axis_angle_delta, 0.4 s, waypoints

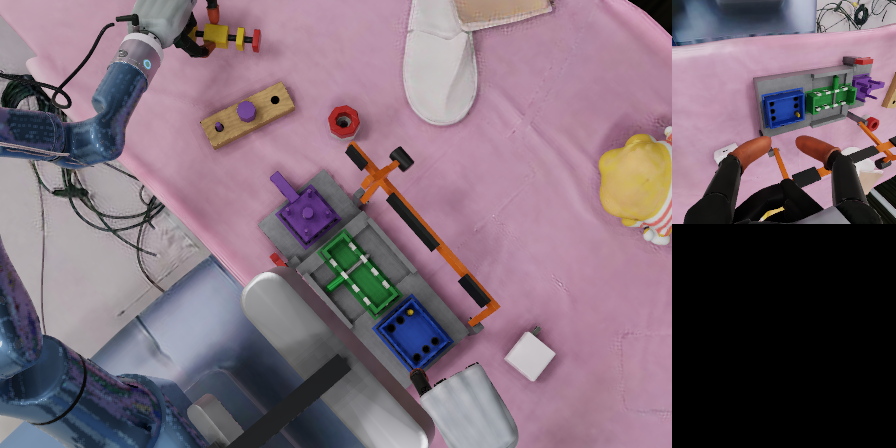R 291 -108 198, 17 36 -92, 8 92 37, 24, tips 28 104 114, 23 124 138, 4 69 73, -14 77 68, -33 79 67. L 413 470 61, 33 -37 -87, 75 66 -1, 27, tips -18 95 117, -2 119 148, 7 71 81, 25 77 72, 45 80 77. Camera 223 -9 1374, 10 11 -99, 74 -67 0

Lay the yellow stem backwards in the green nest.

right position: 0.0 0.0 0.0; gripper: 3.0; thumb: 0.0 0.0 0.0; index: 0.0 -0.1 0.0; ring: 0.0 0.0 0.0
left position: -2.7 -14.1 5.1; rotation: 0.09 -0.02 -1.00 15.8; gripper: 0.0; index: 0.0 0.0 0.0; little: 0.0 0.0 0.0
